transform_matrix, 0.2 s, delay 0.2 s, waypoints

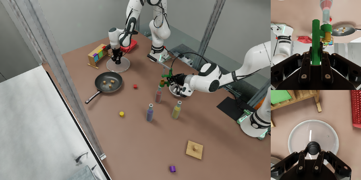R 384 -689 51, -4 1 -100, -99 -12 4, 48. L 341 -47 295, -2 -85 -52, 100 0 -4, 21. Camera 1019 443 1100, -39 -52 -76, -80 61 0
right matrix: 0.117 -0.992 -0.039 0.384 -0.993 -0.117 0.013 -0.689 -0.018 0.037 -0.999 0.051; gripper: 0.048
left matrix: -0.029 0.999 -0.023 0.341 0.525 -0.004 -0.851 -0.047 -0.850 -0.037 -0.525 0.295; gripper: 0.021

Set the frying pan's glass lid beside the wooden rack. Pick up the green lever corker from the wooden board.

right matrix: 0.153 -0.988 -0.001 0.391 -0.988 -0.153 0.000 -0.689 -0.001 0.001 -1.000 0.049; gripper: 0.007
left matrix: -0.014 1.000 -0.015 0.341 0.517 -0.006 -0.856 -0.060 -0.856 -0.020 -0.516 0.285; gripper: 0.001
